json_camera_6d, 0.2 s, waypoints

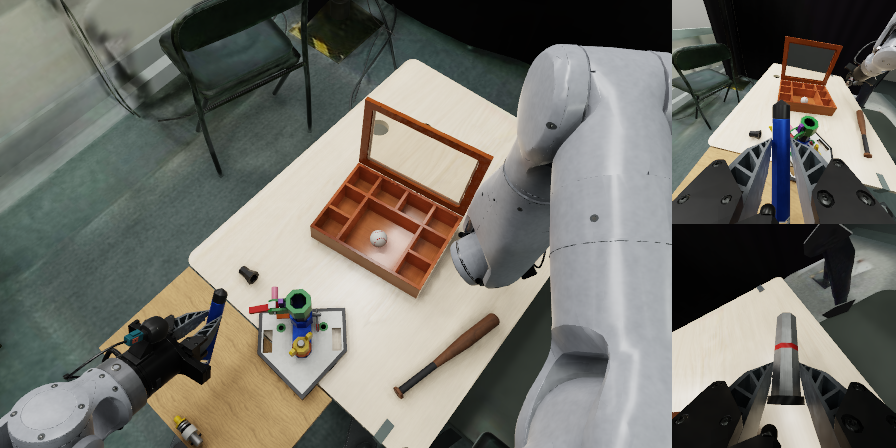R 353 24 900, 51 -6 86, 41 89 -19, 26. L -192 149 722, 48 -38 79, 86 37 -35, 20. Camera 902, 0 -47 -88
{"right": {"position": [0.353, 0.024, 0.900], "rotation": [0.755, -0.447, -0.480, 0.411, 0.892, -0.186], "gripper": 0.026}, "left": {"position": [-0.192, 0.149, 0.722], "rotation": [0.162, -0.848, -0.505, 0.861, 0.372, -0.347], "gripper": 0.020}}

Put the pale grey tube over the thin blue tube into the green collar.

{"right": {"position": [0.336, 0.024, 0.888], "rotation": [0.811, -0.294, -0.506, 0.257, 0.956, -0.144], "gripper": 0.000}, "left": {"position": [-0.193, 0.140, 0.716], "rotation": [0.047, -0.897, -0.441, 0.912, 0.218, -0.346], "gripper": 0.000}}
